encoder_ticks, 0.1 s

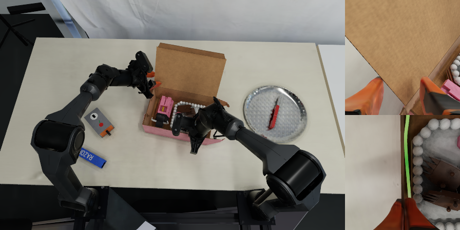R joints 32 99 -60 12 51 -47, 229 -70 85, 0 17 -99, 98 -20 -3, 3. L joints -14 112 -76 -63 42 95, 441 77 135, 37 -66 -65, -89 -46 -3, 40. Camera -5 -2 885, 37 1 -93, 2 -100 0
2411,3178,1362,2188,2633,1514,3,1891,3327,1181,1332,2531,3125,40

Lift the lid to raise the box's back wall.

2411,3180,1357,2180,2636,1512,0,1881,3297,1237,1309,2552,3242,40
